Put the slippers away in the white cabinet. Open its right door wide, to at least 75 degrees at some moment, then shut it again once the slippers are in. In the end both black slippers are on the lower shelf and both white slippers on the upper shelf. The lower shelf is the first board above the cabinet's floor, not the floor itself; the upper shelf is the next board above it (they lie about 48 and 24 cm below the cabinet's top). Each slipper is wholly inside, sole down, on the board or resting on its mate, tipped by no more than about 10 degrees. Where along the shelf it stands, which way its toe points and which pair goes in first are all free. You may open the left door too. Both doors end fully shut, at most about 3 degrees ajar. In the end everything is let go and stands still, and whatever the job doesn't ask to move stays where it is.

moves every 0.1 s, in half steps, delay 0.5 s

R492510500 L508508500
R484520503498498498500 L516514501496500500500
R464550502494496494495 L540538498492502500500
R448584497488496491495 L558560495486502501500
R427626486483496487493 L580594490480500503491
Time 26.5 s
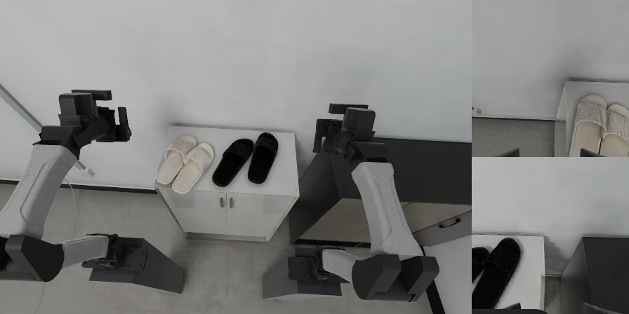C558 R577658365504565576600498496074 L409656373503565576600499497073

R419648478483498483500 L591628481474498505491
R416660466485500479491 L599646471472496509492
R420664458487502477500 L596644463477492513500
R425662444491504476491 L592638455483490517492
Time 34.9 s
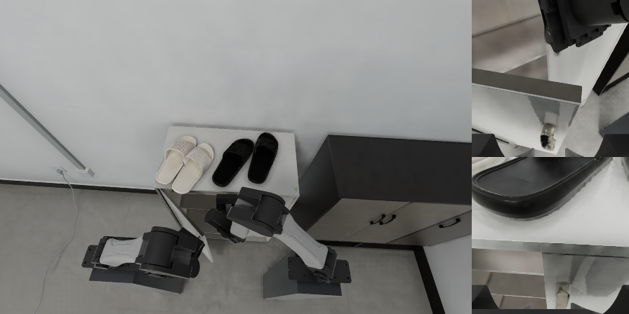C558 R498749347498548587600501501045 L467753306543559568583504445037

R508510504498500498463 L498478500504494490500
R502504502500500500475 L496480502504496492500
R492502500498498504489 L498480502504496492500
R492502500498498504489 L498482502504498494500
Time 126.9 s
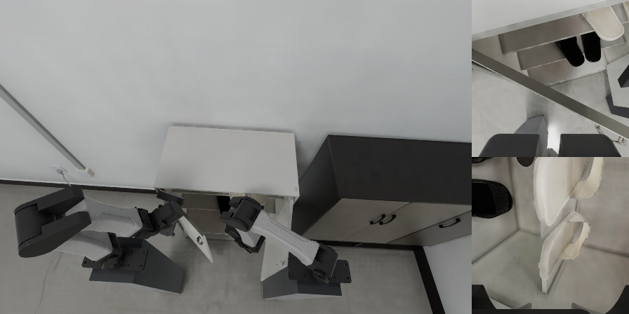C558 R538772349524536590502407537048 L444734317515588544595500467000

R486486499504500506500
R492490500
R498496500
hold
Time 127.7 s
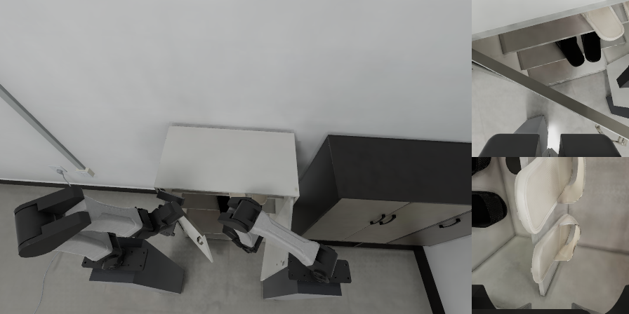C558 R535769349524534591508406533048 L444734317515588544595500467000

R500496500496498498500
R500490500492498496500
R498478498484496493494
R492472500476494495494
R490460498468492498493
R492456496460492502500
R494454492458494506491
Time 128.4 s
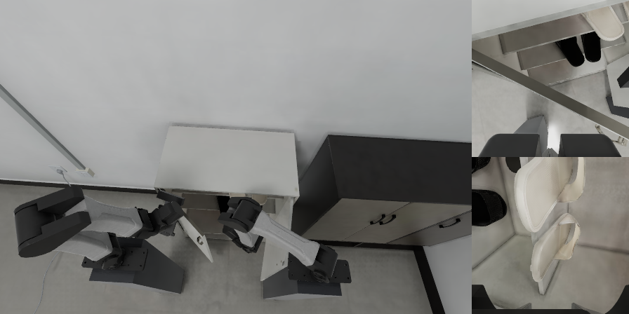C558 R536768349524535590506406534048 L444734317515588544595500467000

R497456488456498510500
R501456484457502514491
R505458480457504518500
R507456480459508524491
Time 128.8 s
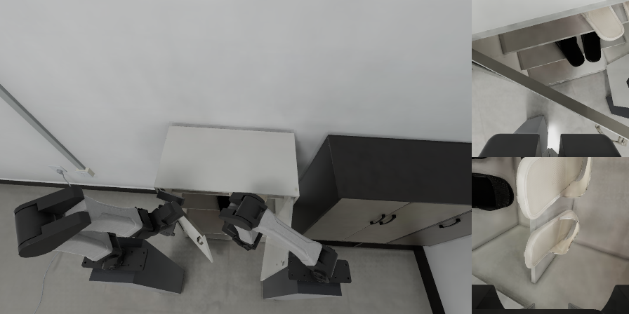C558 R537761347526544586495412547037 L444734317515588544595500467000

R511456475459512528500
R515456475462518532490
R517454475464522536500
R521452477466530542493
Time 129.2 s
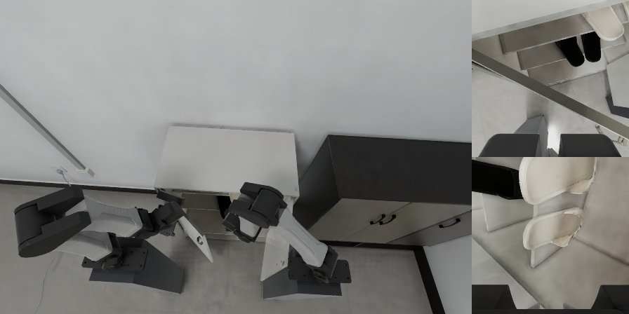C558 R538749344526561574493424565025 L444734317515588544595500467000

R525450477468536546500
R529448477471546552490
R533446472473550553495
R538446466475558557500
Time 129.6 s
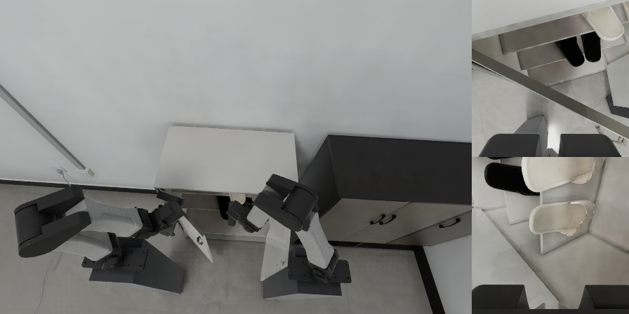C558 R542738341525577559504438579012 L444734317515588544595500467000

R542446460477562559500
R547462446477566553500
R553480433474566547500
R556508415468568540500
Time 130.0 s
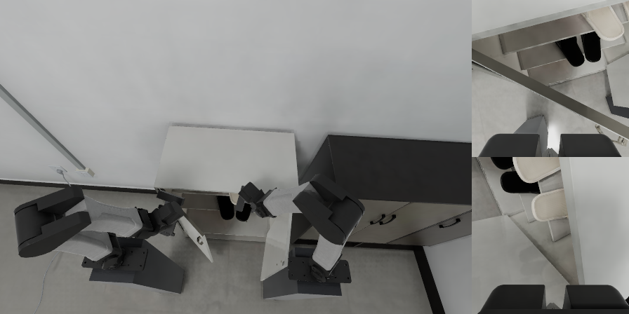C558 R549726337519588542532453583000 L444734317515588544595500467000

R557522403466570534500
R545538406469560528500
R532544416473550521500
R515550441481532515500
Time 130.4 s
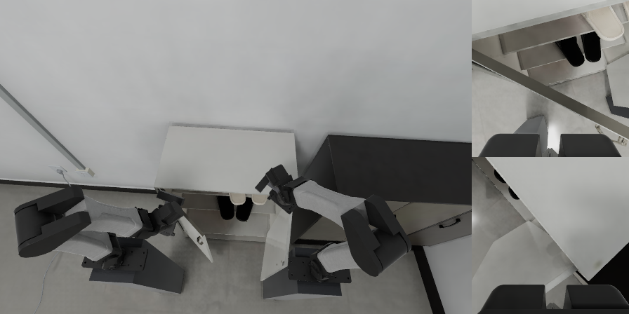C558 R559715331509595529568473568000 L444734317515588544595500467000

R504554462487520511500
R497560480490510508500
R497566480488506507500
R497554482490506506500
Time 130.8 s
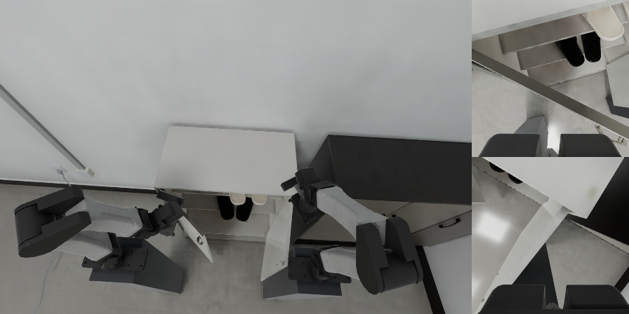C558 R571718316504599511591492541000 L444734317515588544595500467000

R497540480490506504500
R497524484492504504500
R497516488492504504500
R498510490494504504500
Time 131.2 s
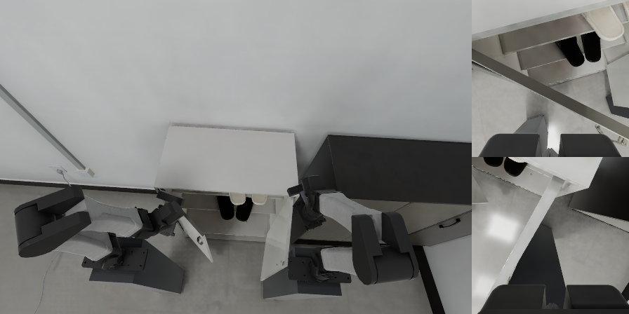C558 R573726312501600508595496532000 L444734317515588544595500467000

R498510490494504504500
R496508492496504504500
R498508492496504504500
R498508492496502504500
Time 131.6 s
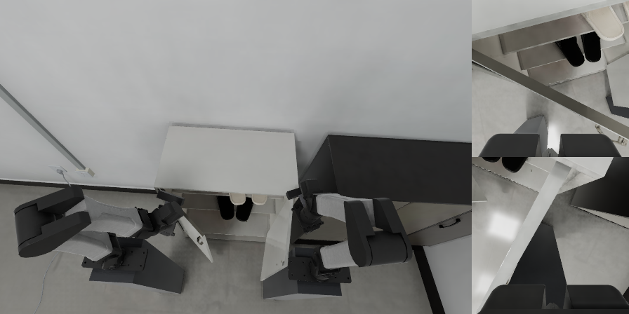C558 R573731311501600506595497531000 L444734317515588544595500467000

R498506494
R498502496
hold
hold
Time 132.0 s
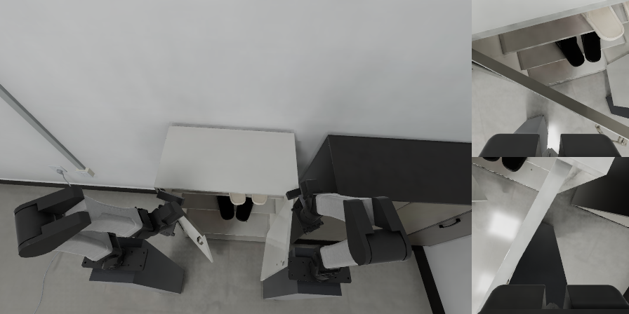C558 R573731311501600505595497531000 L444734317515588544595500467000

hold
R492500502 L508500508
R482500505 L515500515
R468500508 L527500527
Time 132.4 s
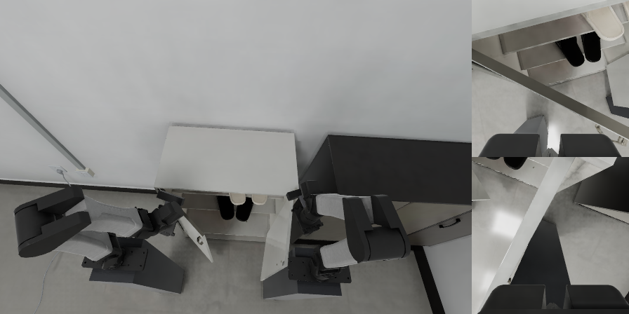C558 R572732310499600504595499530000 L444734317515588544595500467000

R458498510 L542498538
R447498513510504502500 L564498547512500493500
R441498515520508505500 L577498552522498491500
R429498514530512509500 L573502556528496493500
R424498504534514508500 L569502561532494494500
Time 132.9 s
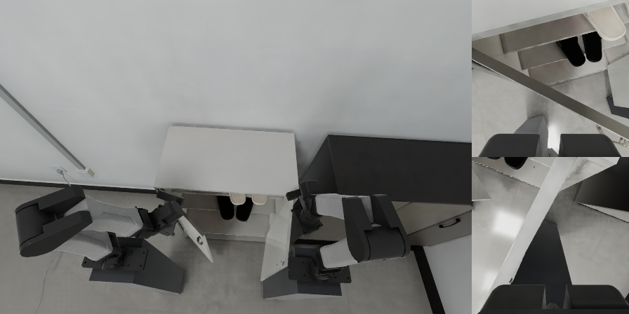C558 R571732309499600503595500530000 L444734318514589544595501468000

R418500508536518508500 L567500567532492494500
R406500511535518514500 L559498567532492496500
R415500518533522512500 L549500566530492497500
R425500528534524508500 L539502564530492499500
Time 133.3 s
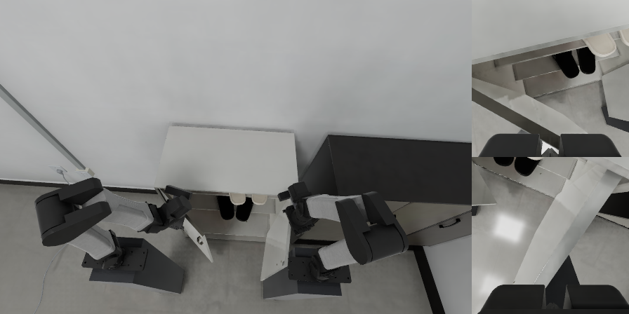C558 R563733310497600509595500532000 L453734325518585549595498469000

R436502537534524504500 L533502562528494501500
R442502543534522502500 L527504563526494503500
R445498555534520502500 L521504559524494505500
R439494567536518504500 L515504557522494505500
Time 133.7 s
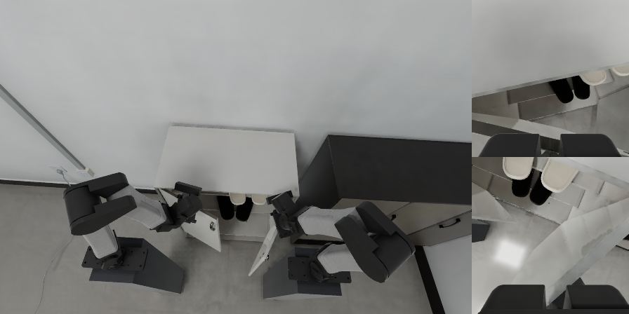C558 R548734312490595528595501531000 L464735335521575563596497472000

R440490575536516504500 L507504552516496507500
R444488575534514504500 L502504546510496507500
R452490572532512502500 L502504532506498508500
R454490572532510502500 L503504522504500506500
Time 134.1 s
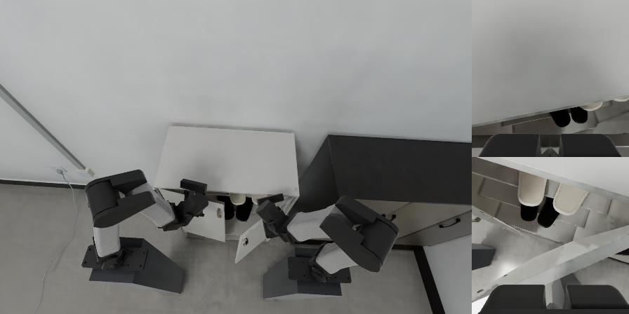C558 R537736316488589544597501525000 L470735344522565573597496474000

R459490570530508501500 L503504514504500504500
R463490568530506501500 L503506512
R465490570530506501500 L500504500
R469490570530504499500 L499504488
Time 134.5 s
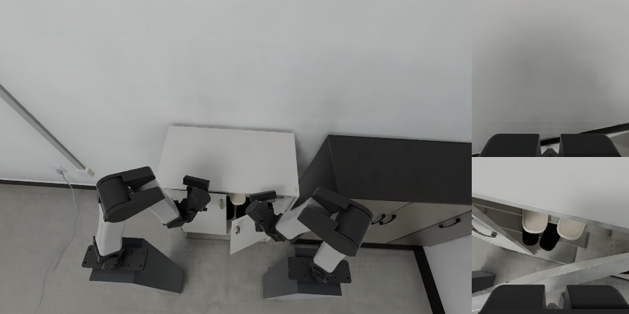C558 R529737326489581558598501518000 L472735350521560577597498476000

R477490565526504497500 L488494459502498504514
R483492563524504495500 L475486433502498504514
R491492559518504493500 L460468416502498502535
R497494552514504493500 L454450422504496496520
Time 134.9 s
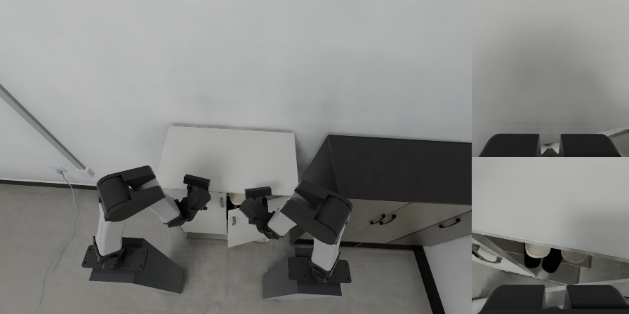C558 R523737335489571569599502514000 L472735351521560578597499475000

R496492538510502494500 L461448444506492494520
R495492526508500496500 L468456460506492494506
R495492518506500496500 L477470473504494494510
R495492516506502498500 L479476479504496496500
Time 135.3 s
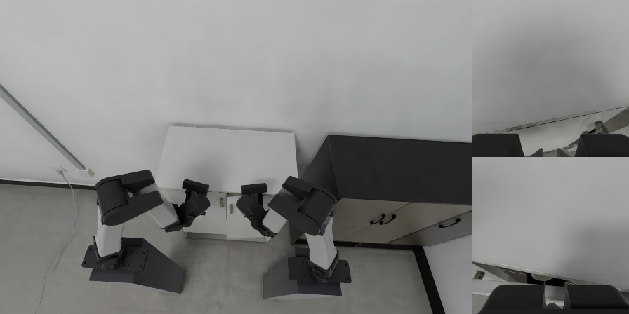C558 R519737344488563577599503513000 L469735344519561577597502474021

R494492502506502498500 L485486485
R493490488506502498500 L489494489
R504482460504502498515 L492498492
R515472431504502498515 L492500492
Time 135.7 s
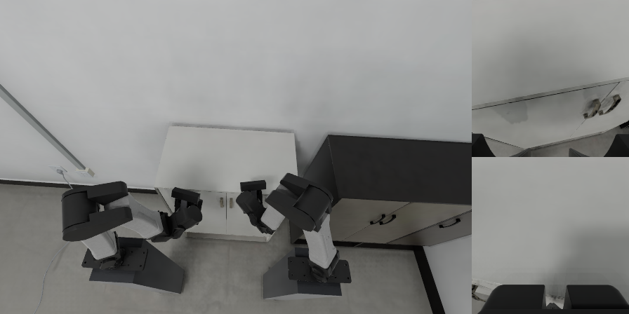C558 R519737348490561579599501513000 L463728335519560578597501475046

R526456419504502502534 L494498492
R526440425508504508519 L494498492
R523442447508506510519 L496498494
R518450461508508510507 L496500496
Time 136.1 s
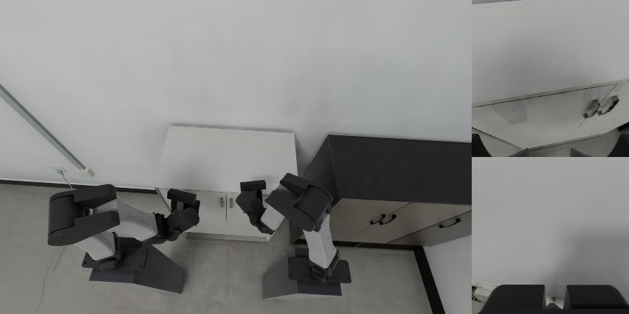C558 R519737347490560579599499512001 L461725333519559579597500476050

R513464475506506508509
R509470480506504508500
R503480488506504506500
R502486492504502506500
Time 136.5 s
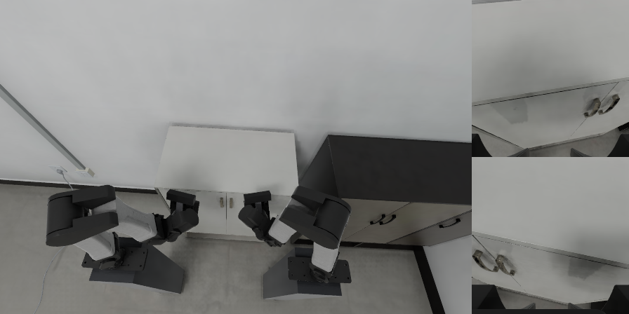C558 R526731332491562578599496515041 L461725333519558579597500476050

R500490496
R500492496
R498492496
R498492496
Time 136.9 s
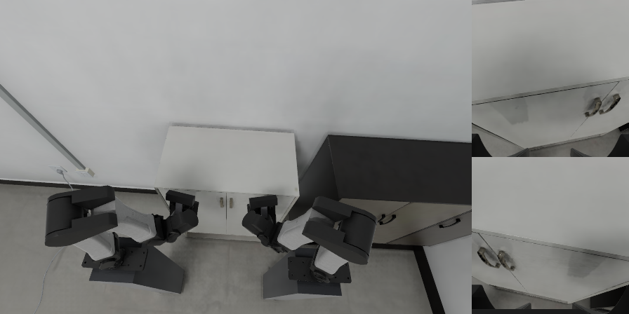C558 R528727329491560579599497513049 L460725332519558579597501476050

R498494496
R500496498
hold
hold
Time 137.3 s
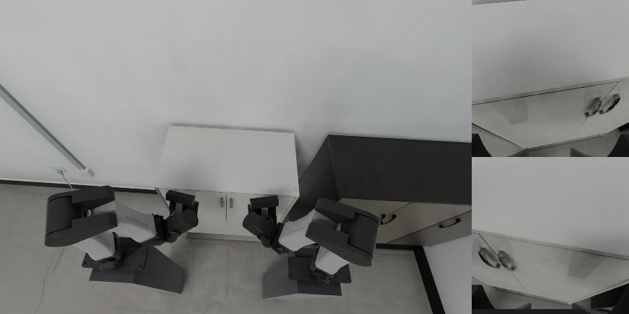C558 R528727329491560580599498512049 L460725332519558579597501476050

hold
hold
hold
hold
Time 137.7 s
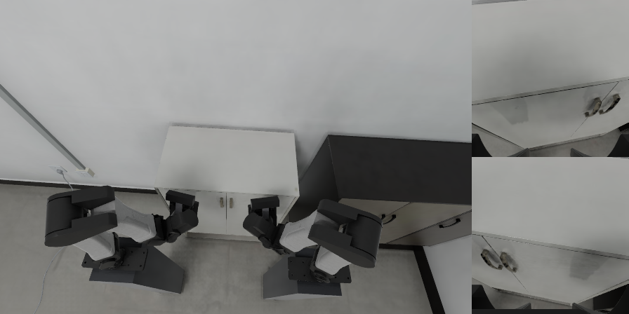C558 R528726329491559580599499512049 L460725332519558579597501476050

hold
hold
hold
hold
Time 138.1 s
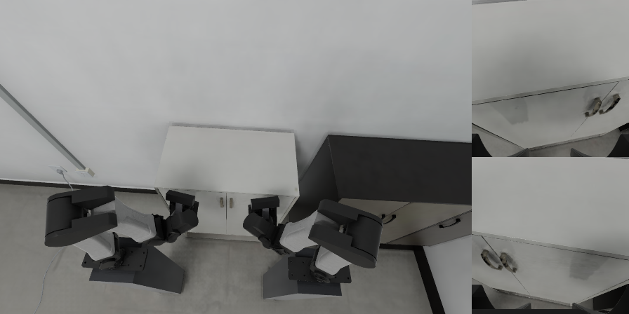C558 R528726329491559580599499512049 L460725332519558579597501476050

hold
hold
hold
hold
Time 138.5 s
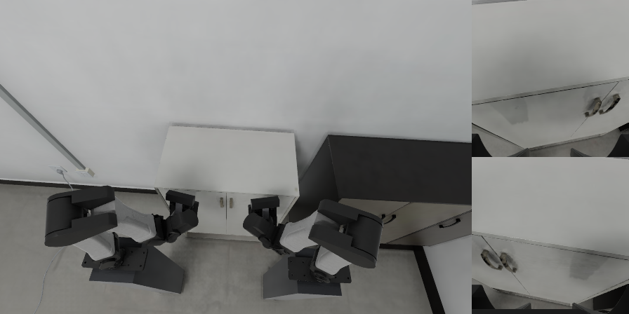C558 R528726329491559580599499512049 L460725332519558579597501476050

hold
hold
hold
hold
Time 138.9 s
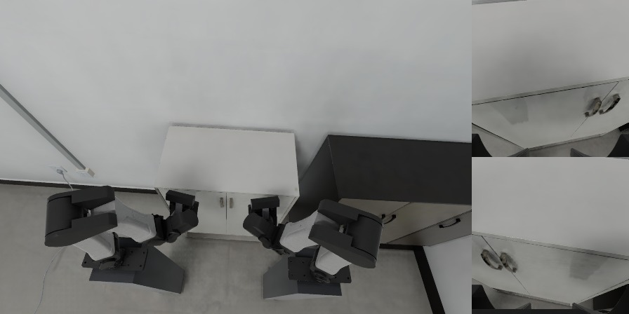C558 R528726329491559580599499512049 L460725332519558579597501476050

done
